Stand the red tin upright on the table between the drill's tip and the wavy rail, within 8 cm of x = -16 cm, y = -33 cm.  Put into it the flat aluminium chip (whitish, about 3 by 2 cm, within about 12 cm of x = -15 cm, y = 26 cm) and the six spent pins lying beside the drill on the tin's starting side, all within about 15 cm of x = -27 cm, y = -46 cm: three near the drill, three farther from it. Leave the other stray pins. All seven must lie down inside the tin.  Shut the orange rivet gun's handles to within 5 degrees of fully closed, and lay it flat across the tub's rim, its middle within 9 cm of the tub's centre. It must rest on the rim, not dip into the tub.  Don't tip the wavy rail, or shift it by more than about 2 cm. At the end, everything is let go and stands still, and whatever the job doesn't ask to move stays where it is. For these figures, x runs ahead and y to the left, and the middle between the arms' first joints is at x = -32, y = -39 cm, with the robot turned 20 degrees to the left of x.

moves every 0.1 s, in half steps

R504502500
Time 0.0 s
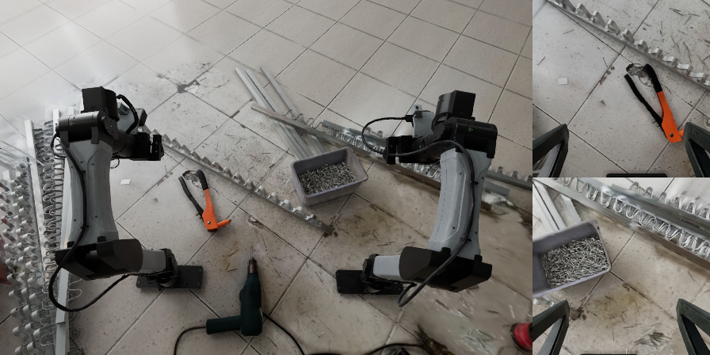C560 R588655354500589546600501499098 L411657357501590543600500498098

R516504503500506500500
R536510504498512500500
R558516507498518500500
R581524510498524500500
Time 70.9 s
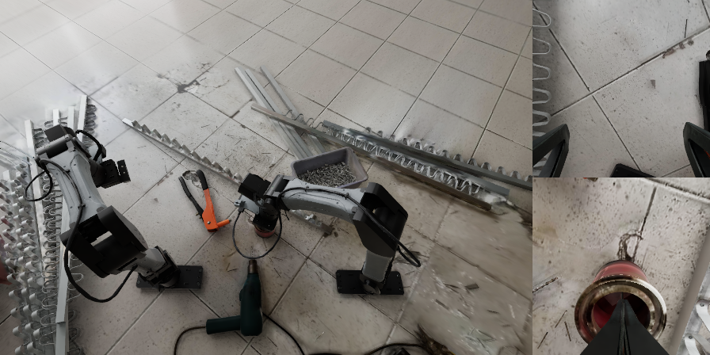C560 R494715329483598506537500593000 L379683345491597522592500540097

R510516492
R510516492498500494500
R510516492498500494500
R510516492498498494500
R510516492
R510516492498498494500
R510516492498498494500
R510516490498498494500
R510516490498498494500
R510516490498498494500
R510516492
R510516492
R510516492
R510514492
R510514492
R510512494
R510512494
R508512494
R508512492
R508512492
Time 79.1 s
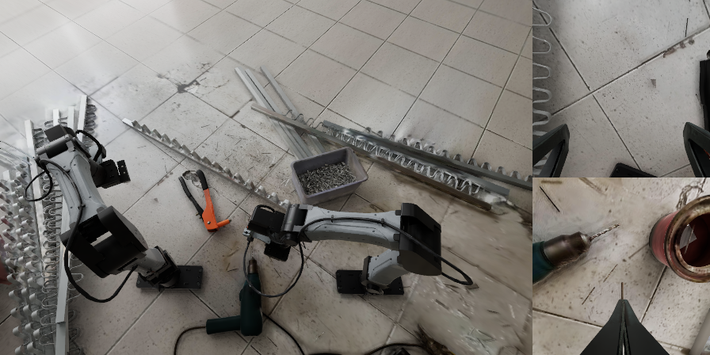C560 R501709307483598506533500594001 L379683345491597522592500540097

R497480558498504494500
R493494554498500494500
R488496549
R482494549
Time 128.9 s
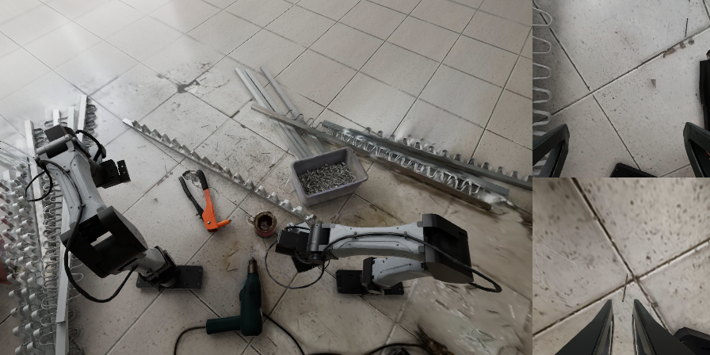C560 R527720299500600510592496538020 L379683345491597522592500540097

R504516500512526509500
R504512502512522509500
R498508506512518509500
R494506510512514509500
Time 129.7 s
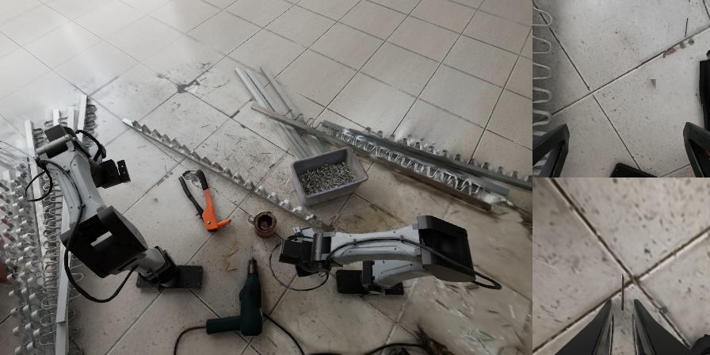C560 R529727297498599513596498526020 L379683345491597522592500540097

R498504510508504502500
R497498512508504502500
R496496510508502502500
R498494510508502502500
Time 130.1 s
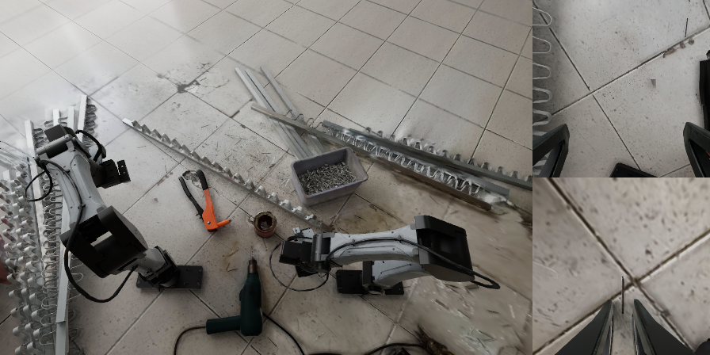C560 R528727297498599513597499526020 L379683345491597522592500540097

R498494510508504502500
R498494510508504502500
R498494510508502502500
R498494510508502502500
R500494510508502502500
R500494510508502502500
R500494510508502502500
R500494510508502502500
R500494510508502502500
R500494510508502502500
R498494506506502502500
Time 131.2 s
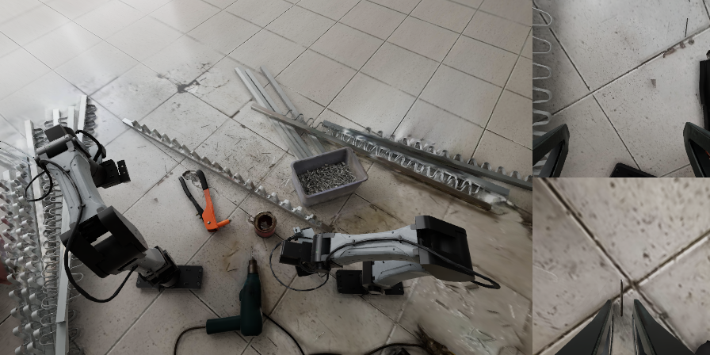C560 R528727298498599515597498526020 L379683345491597522592500540097

R498496504
R498496502
R498496502
R498496502
R498496502
R498496502
R498496502
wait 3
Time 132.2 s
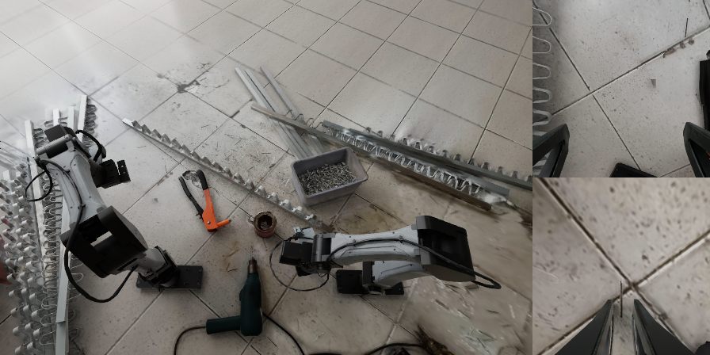C560 R528727298498599516597498525020 L379683345491597522592500540097

hold
hold
hold
R498504500500500500495
R496508500500500500495
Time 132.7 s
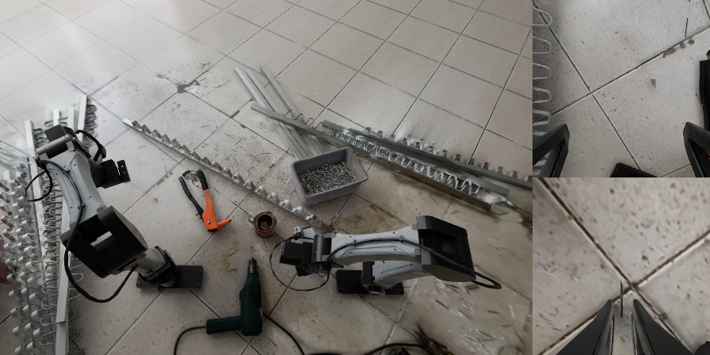C560 R528727298497599517597498525018 L379683345491597522592500540097

R496510500500500500494
R498514500500500500494
R500516498500500498495
R504518498500500496495
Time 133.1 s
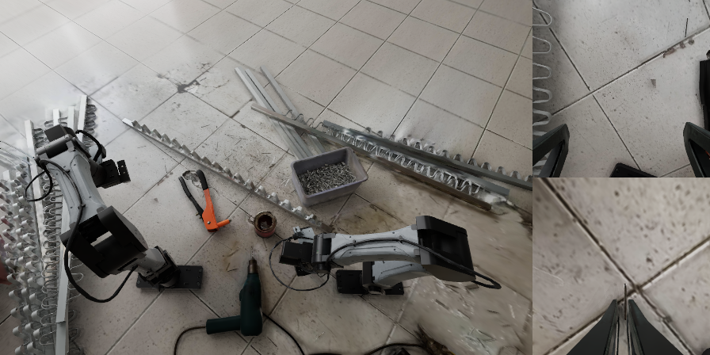C560 R527727298496598517597500525011 L379683345491597522592500540097

R504516498500500496495
R504514500500500496495
R504512498498500498495
R502512498
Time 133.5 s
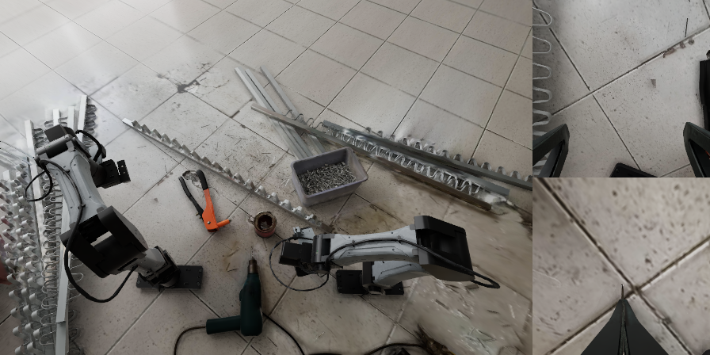C560 R528728298497598517597499525000 L379683345491597522592500540097

R502512498
R502512496
R502482496498490498500
R502454498498482498507
R496430502498470498500
R490416504498460498500
R490428508498456494500
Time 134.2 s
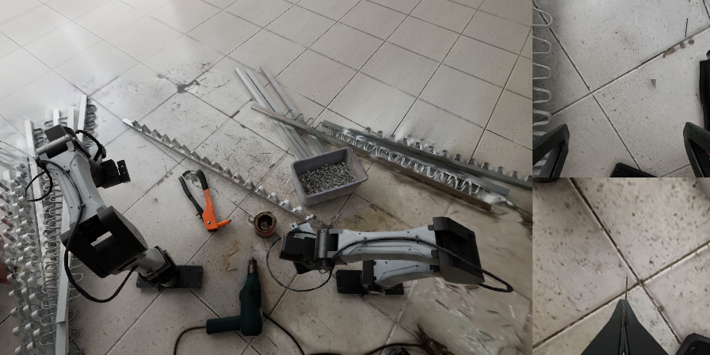C560 R525717300491598519593501536000 L379683345491597522592500540097

R494442510496454490500
R489456515494452490500
R481462517494452492500
R469474522494452492500
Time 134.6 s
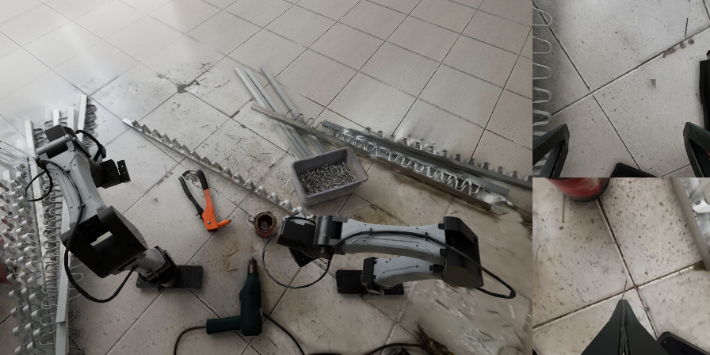C560 R522709304490598517585499553000 L379683345491597522592500540097

R463482524494452492500
R453492530494452494500
R448496535494452496500
R438500541494452498500
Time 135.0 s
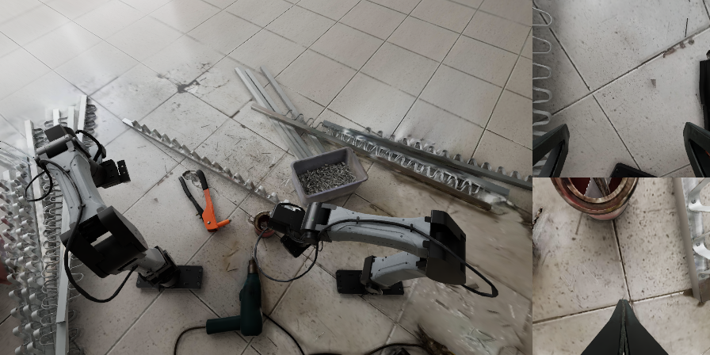C560 R518707309492598515575496566000 L379683345491597522592500540097

R430504545494450502500
R422504550494450504500
R424506548494450506500
R438504533494460506500
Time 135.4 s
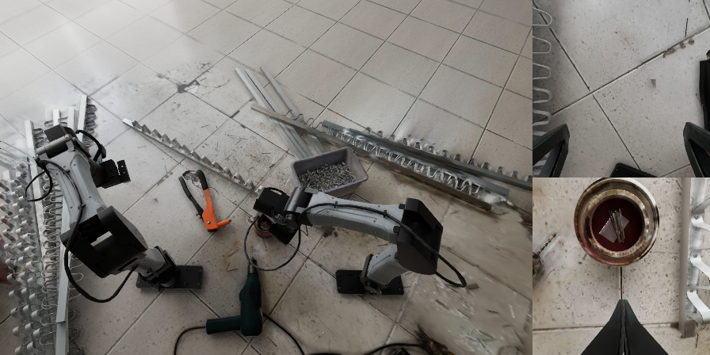C560 R508708319491599512559496580000 L379683345491597522592500540097

R445504527494464506500
R451504522494468504500
R453504524494472504500
R459508520494474504500
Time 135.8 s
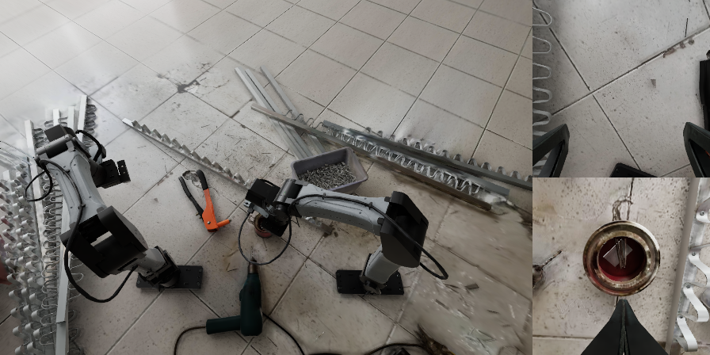C560 R502708324489599511549496587000 L379683345491597522592500540097

R469508512494480504500
R472506509492482504500
R470506509492484504500
R471506511492486504500
